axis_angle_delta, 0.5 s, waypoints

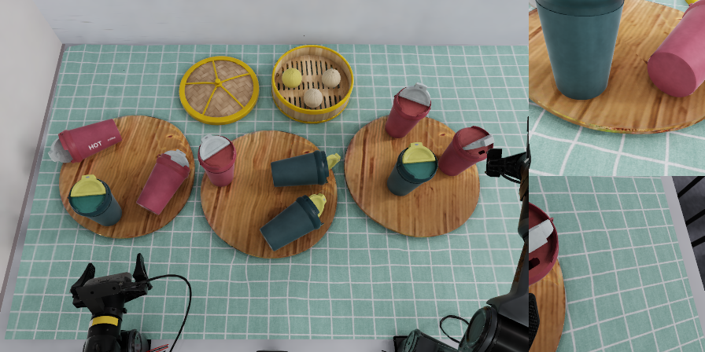R 362 -506 245, 56 -45 -70, -22 -89 40, 99. L 164 332 104, 90 15 -40, 20 -98 7, 100. Camera 6 1 969, 39 2 -92, 2 -100 -1

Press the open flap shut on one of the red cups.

right position: 4.9 3.7 -2.9; rotation: 0.86 0.46 0.22 20.3; gripper: 10.0
left position: 0.0 0.0 0.0; rotation: -0.80 -0.58 -0.12 0.1
